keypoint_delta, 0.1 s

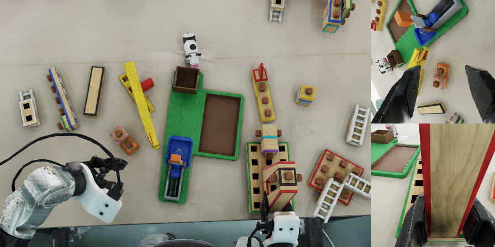R 188 878 117, -1 25 97, 100 -1 1, 31. L -135 799 148, 55 79 27, -52 57 -64, 51. Camera 928, 0 95 31, 100 0 0

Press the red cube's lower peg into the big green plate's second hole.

R497498499533496501470496500 L525499502468513487496519480
